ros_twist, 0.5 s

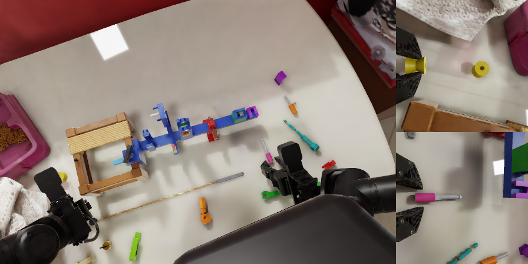R 217 -237 14, 50 -4 -87, 1 -100 5, 29. L 273 373 60, 19 31 -93, 25 -94 -26, 21. Camera 168 29 942, 23 -8 -97, -33 -94 0

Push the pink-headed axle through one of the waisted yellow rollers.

right_twist: {linear: {x: 0.002, y: 0.002, z: 0.000}, angular: {x: -0.01, y: -0.01, z: 0.00}}
right_gripper: {position: 0.000}
left_twist: {linear: {x: 0.000, y: 0.000, z: 0.000}, angular: {x: 0.00, y: 0.00, z: 0.00}}
left_gripper: {position: 0.000}
